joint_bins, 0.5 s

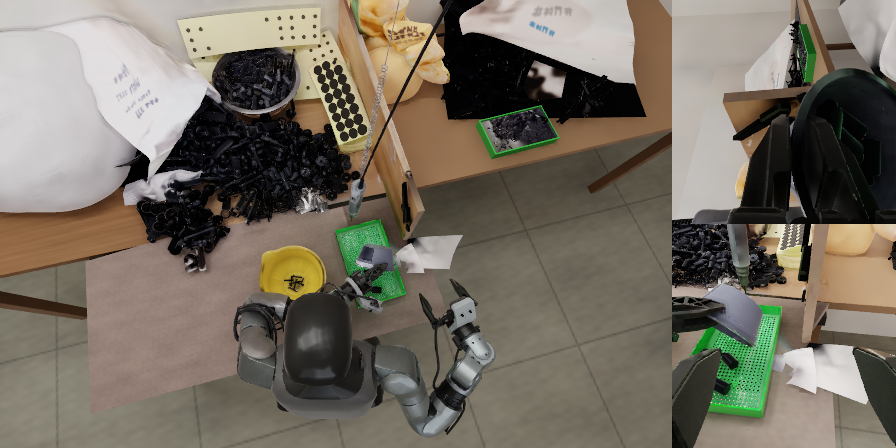R joints 21 -20 -63 -38 35 37 70, 173 -273 194, 87 40 -29, 41 -91 -3, 82. L joints -57 20 -90 -17 49 48 -1, 244 -148 141, 59 -80 -7, 0 9 -100, 9. Camera 18 -8 1108, 34 -1 -94, 1 -100 1

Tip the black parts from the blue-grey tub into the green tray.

128 128 128 128 128 128 128 255 129 127 128 129 129 128 129 0
